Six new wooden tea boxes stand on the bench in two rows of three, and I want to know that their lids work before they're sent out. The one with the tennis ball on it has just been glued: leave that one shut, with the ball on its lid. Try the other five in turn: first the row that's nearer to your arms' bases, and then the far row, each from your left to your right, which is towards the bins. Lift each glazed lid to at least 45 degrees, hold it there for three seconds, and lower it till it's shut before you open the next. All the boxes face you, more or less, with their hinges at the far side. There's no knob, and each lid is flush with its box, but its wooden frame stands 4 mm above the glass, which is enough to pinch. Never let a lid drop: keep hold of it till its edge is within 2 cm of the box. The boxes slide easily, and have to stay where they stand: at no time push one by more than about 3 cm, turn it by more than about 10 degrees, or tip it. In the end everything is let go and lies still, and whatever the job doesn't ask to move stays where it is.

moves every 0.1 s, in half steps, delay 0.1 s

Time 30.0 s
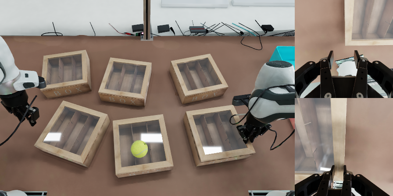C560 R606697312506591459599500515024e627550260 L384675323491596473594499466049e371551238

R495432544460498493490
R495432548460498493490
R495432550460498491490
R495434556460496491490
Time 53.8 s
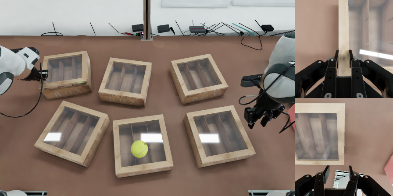C560 R606676319505595469599500516050e631550242 L368698391493591540598500518025e369559287

L492518506
L492510508
L492504510
L490500510
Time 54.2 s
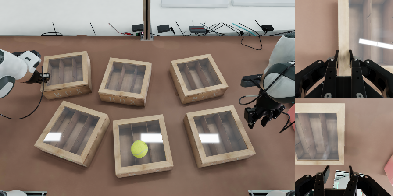C560 R606676319505595469599500516050e631550242 L368700390493591540598500518025e370560289

L490498512502494502530
L490496512502494502530
L490490512500494502530
L490484512500496502521
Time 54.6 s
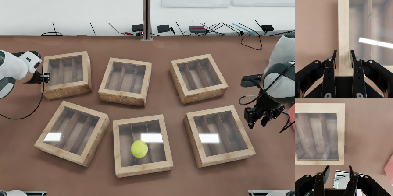C560 R606676319505595469599500516050e631550242 L368701390493591540598500519045e370560289

L490474512500496502509
L490462510
L494450508500498502500
L498438504498500502500
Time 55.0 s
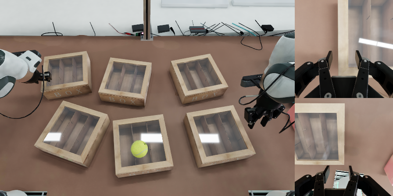C560 R606676319505595469599500516050e631550242 L369699391493591541598499519054e370560288

L534422501496506502500
L570410495496512502500
L590420489494512502500
L594436486494512502500
